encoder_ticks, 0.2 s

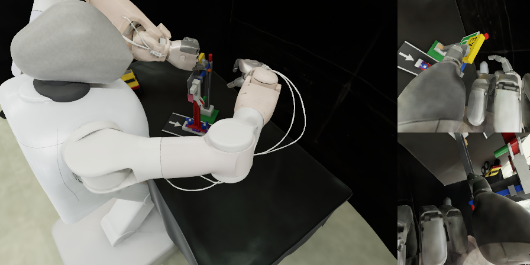R joints 99 -34 -18 67 -80 1 25, 570 -39 255, 0 52 -85, -83 -48 -29, 57, tips -53 -64 202, -49 -131 201, -22 -78 97, -3 -80 91, 16 -85 80. L joints 142 -32 -38 124 -121 33 -18, 461 54 346, 78 40 -49, 49 -87 8, 38, tips -46 74 197, -44 121 197, -25 78 97, -3 80 93, 15 86 83. Camera -18 -594 950, 36 49 -79, 80 -61 -1
3170,1657,1848,2813,1139,2061,2335,57,-53,-64,202,-49,-131,201,-22,-78,97,-3,-80,91,16,-85,80,3659,1689,1621,3464,676,2426,1845,38,-46,74,197,-44,121,197,-25,78,97,-3,80,93,15,86,83

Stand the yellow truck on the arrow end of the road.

3215,1705,1769,2737,1195,2203,2326,59,-53,-65,202,-49,-131,201,-22,-78,97,-3,-80,91,16,-85,80,3659,1689,1621,3464,676,2426,1845,40,-46,74,197,-44,120,197,-25,78,97,-3,80,93,15,86,83
